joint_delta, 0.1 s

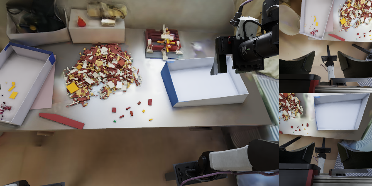R joints -11 86 110 -88 -6 -10, 274 -353 304, 45 1 -89, 0 -100 -1, 87. L joints 10 85 110 -88 6 11, 271 346 312, 47 -3 -88, -5 -100 1, 87. Camera 0 28 726, 45 -18 -88, -15 -98 12

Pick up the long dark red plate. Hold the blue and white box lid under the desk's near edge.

R495502491503494473500 L498493481511510519500
